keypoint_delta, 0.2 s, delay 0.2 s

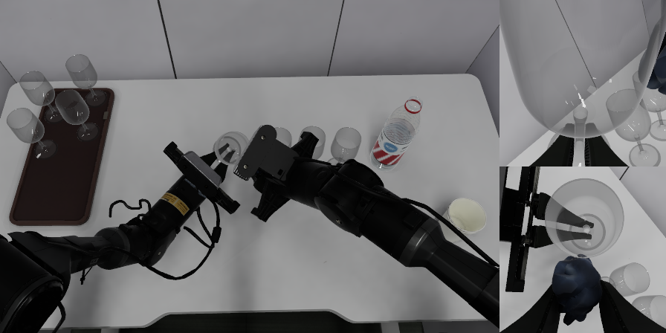R 17 607 319, -43 73 54, 55 -26 79, 27. L -47 678 389, 56 13 82, 71 42 -56, 7. Camera 866, 0 88 47, 100 0 0

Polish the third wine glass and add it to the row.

R501473488516494521486507478 L501497499497495502508500494
